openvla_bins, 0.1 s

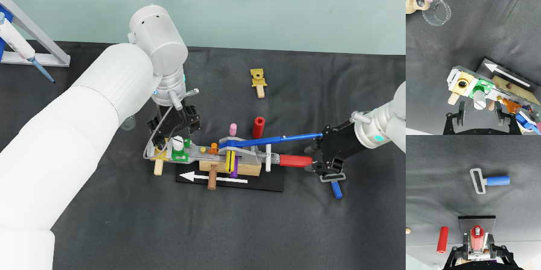R 209 44 954, -48 35 80, -9 89 -45, 29. L -48 3 925, 6 53 84, 92 -35 16, 46. Camera 955, 0 -45 -89

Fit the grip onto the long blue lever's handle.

130 126 125 128 128 129 105 127 126 123 128 128 128 170
